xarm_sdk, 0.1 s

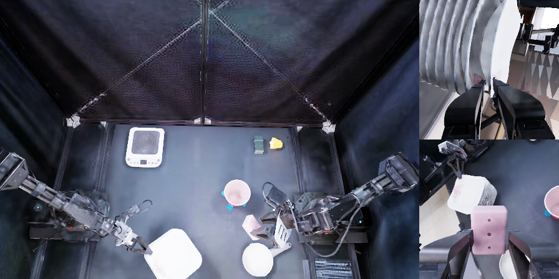R -85 -162 317, 1 71 -70, 78 -44 -44, 35. L -145 175 149, -38 -81 -45, -11 -44 89, 8. Camera -236 5 1243, 43 -3 -90, 1 -100 3
right.set_servo_cartesian([-85.3, -162.3, 317.2, -147.9, -34.4, 41.1])
right.set_gripper_position(492)
left.set_servo_cartesian([-145.0, 175.3, 148.7, 116.6, 4.7, -22.9])
left.set_gripper_position(107)

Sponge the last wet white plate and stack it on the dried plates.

right.set_gripper_position(0)
left.set_servo_cartesian([-143.3, 180.7, 141.6, 117.6, 4.6, -23.0])
left.set_gripper_position(0)
